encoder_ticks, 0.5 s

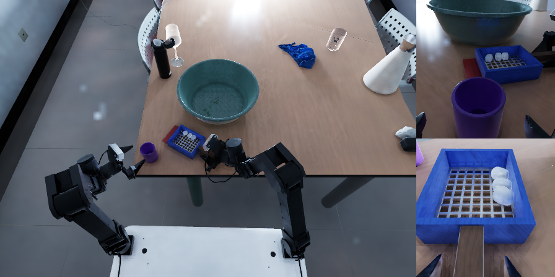R joints 31 121 51 43 -24 -12, 388 13 21, 47 77 -44, 85 -53 -1, 52. L joints 27 98 27 37 71 32, 334 295 88, 68 -71 -18, -72 -69 1, 86. Camera -127 -28 980, 52 3 -85, 2 -100 -2
2400,3429,2630,2535,1778,1910,52,2358,3159,2354,2474,2861,2414,86

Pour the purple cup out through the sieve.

2401,3234,2654,2238,1799,1887,52,2418,3015,2426,2112,2909,2560,87
